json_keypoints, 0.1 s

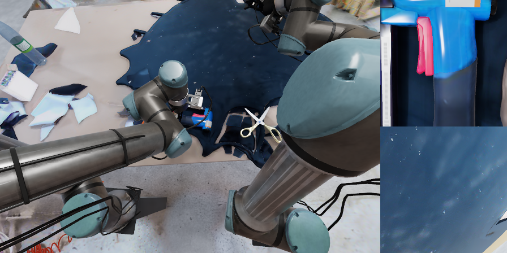R 781 -217 284, 69 31 -65, 14 83 54, 88. L 404 74 88, 11 5 -99, -98 15 -10, 88. Camera 70 -23 741, 39 7 -92, 7 -100 -5
{"right": {"points": [697.8, -253.9, 362.7, 773.3, -261.1, 255.2, 788.3, -172.0, 313.7]}, "left": {"points": [391.2, 68.0, 207.3, 350.9, 82.1, 82.9, 456.7, 65.6, 93.3]}}

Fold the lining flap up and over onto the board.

{"right": {"points": [697.7, -253.7, 362.7, 773.2, -261.0, 255.2, 788.3, -171.9, 313.7]}, "left": {"points": [386.4, 66.5, 246.5, 346.1, 80.6, 122.1, 451.9, 64.2, 132.5]}}
